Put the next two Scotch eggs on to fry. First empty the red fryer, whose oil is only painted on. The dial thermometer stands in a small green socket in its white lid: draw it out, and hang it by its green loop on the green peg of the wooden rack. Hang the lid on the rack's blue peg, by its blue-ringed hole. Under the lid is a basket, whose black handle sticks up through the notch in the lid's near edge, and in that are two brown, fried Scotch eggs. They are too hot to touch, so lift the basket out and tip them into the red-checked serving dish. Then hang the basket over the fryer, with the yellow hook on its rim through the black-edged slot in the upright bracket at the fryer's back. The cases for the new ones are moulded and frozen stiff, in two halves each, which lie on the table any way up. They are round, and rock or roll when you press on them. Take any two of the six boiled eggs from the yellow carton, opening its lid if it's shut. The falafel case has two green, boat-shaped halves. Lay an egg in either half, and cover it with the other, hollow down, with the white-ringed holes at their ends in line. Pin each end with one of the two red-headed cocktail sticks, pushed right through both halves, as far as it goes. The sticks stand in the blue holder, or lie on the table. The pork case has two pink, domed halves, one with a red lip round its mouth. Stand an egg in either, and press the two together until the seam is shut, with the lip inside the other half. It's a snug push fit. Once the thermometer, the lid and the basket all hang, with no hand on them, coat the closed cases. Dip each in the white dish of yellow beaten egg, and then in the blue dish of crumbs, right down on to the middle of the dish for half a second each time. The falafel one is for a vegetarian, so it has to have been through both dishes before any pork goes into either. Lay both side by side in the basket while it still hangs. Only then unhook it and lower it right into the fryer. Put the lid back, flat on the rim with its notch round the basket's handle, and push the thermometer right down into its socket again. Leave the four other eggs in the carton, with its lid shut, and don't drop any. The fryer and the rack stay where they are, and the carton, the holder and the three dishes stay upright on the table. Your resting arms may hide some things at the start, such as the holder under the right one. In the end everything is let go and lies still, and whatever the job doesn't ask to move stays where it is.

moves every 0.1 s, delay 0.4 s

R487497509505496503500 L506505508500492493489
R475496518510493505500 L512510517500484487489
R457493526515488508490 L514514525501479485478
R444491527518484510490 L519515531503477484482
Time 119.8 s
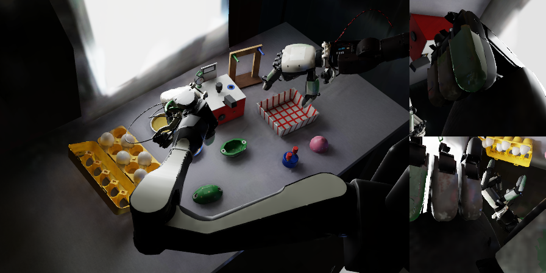C551 R554703453463582456589518458095 L489703420552584516455511588095

R435491522520480509487 L518515533504477485474
R431492517520478508490 L516514534504477486482
R431495510520477505487 L514512535506476487475
R432498505520476502490 L513511536508475487483
R435502501520477497487 L511510535510476489476
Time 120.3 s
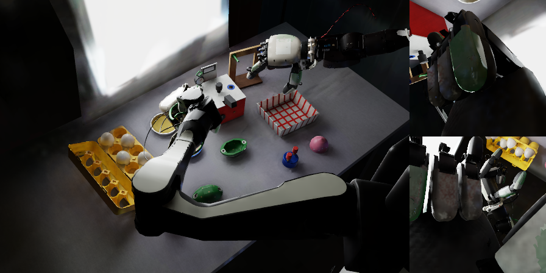C551 R536699465463588471593535485086 L495708431563564544429525566067

R438504500521478494491 L510509534511476490482
R443505501521481491487 L509507532512476491475
R447505502521483488490 L508505530513476492483
R459503503517488489490 L508503524512481494481
R468501501513492491494 L508502519511485496488
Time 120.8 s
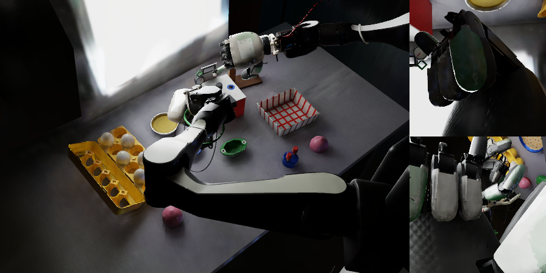C551 R510700471473596493590527533068 L497711448546539580413537533029

R480500497506495495500 L507502511506492498500
R489500495502498499500 L507503504
R496501496 L504501502
R499502497 L502500501
R500502499 L502500501
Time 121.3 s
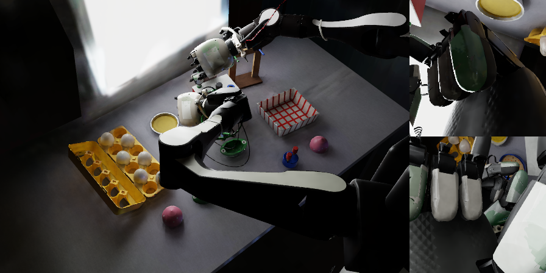C551 R494701475490598516585500552055 L498711458520517597410543511000

R500502499 L502500501
R500502499 L503500501
R500502498 L503500501
R500502498 L503500501
R500502499 L503500501
L503500501
L502500501
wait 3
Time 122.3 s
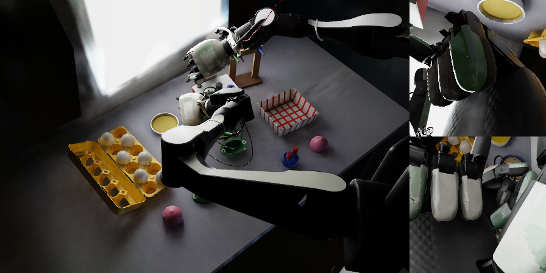C551 R493701474490598516585500552055 L499712459520517596410542511000

R499509502
R498517504
R497524505
R497526505499500498500
R496524503 L500506501
R495520502 L500512502
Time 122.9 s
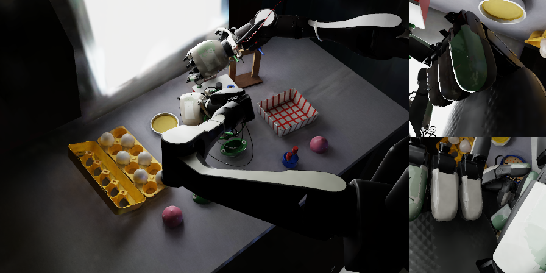C551 R493703475489598515585502552055 L499712459520517596410542511000

R496512500500500499460 L501516501
R498506498500500499460 L502516502
R499495498500500500460 L502510501
R500487500500500501476 L501504501
R499479501500500501476 L501502500
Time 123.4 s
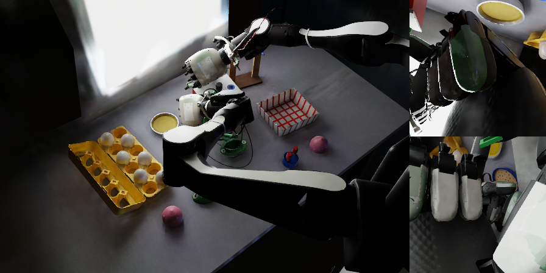C551 R492713478491598515586500552043 L498715459519517597410542510000

R499475501500500501476 L501502500
R499470501 L501502499
R499467500 L501502499
R499469501 L501502499
R499473501 L501502499
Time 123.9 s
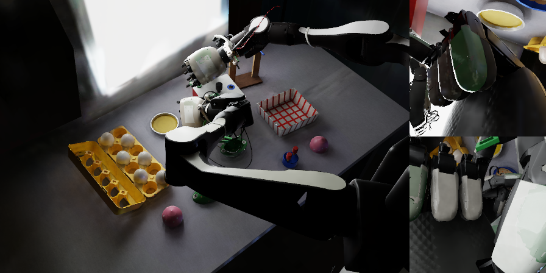C551 R492708477492599515586499551029 L498717460519517597409541511000

R500484500 L501502499
R500493500 L501502499
L501502499
L501502499
hold
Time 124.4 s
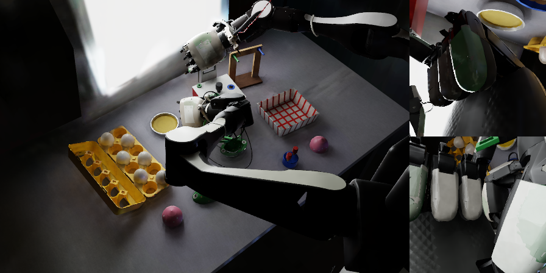C551 R491696478491598515586500551029 L498717460519517597409541511000

hold
R507488493 L502487499500500499514
R514477487 L502474499500499498506
R522461480 L515461498504496487514
R527450476 L527453498508494477515
R537451482501502506490 L534455495509493472529
R545457490501504509490 L537460494509493470525
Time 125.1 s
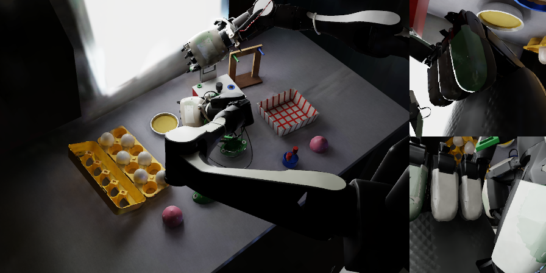C551 R494693475493599515586498552029 L500716459520519596411544510001

R555475505501507510490 L540468494509494469536
R559489515500508512490 L541474494509494469529
R555509524499509511490 L541485493508494469538
R551524529499510510490 L543493493508494469530
R535542532499509505490 L543501493508495470538
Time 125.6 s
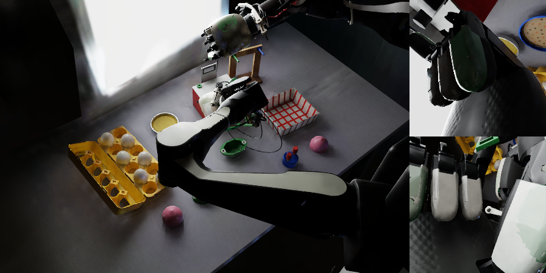C551 R510674466485598515587506549029 L518698457512498599441580509027

R521554531499508500490 L544507491507495470530
R506563527499504497490 L538507493506497475531
R497567524498502497490 L535505495506499480523
R493565520498500497490 L520500498504500490516
R491561515498499497490 L510498499502502498510
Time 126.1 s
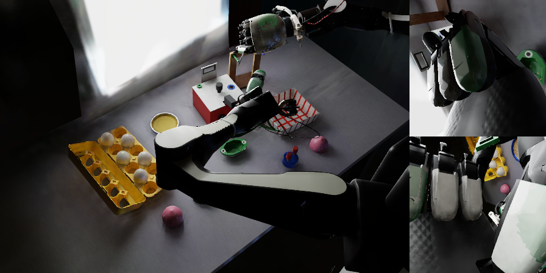C551 R526683477469593518589522540029 L535697453489484598491598515070

R491547510499499497490 L501496501501500500507
R492535506 L498495502501499501506
R494518501 L498495502502499501505
R496508498 L499495502
R498502498 L499495502
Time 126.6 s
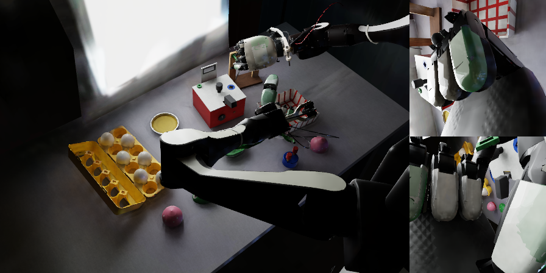C551 R525710489473594519591519537029 L544699452485482597509598519088

R498501499 L499496502
L499496502
L499496502
L499496502
L499496502
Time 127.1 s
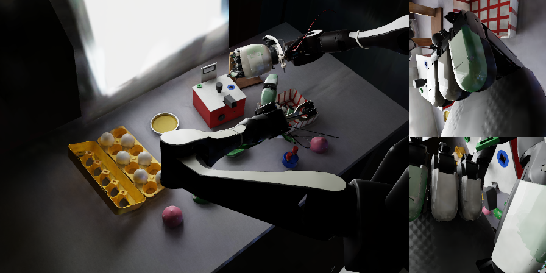C551 R524714489473595518591519538029 L544699452485482597509598520089

L499497501
L499498501
hold
hold
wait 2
R500499502501499494490
